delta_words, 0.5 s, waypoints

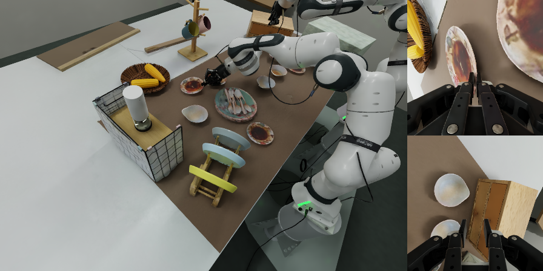R 474 465 1247, -1 83 56, -2 -56 83, 30. L 80 688 859, -72 69 -8, 69 72 7, 7. Camera 723, 9 81 58, 99 -11 0

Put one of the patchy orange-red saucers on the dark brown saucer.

R close 1 L right 69 up 98 near 56 tipnear 2 ccw 9 tipleft 11 close 7
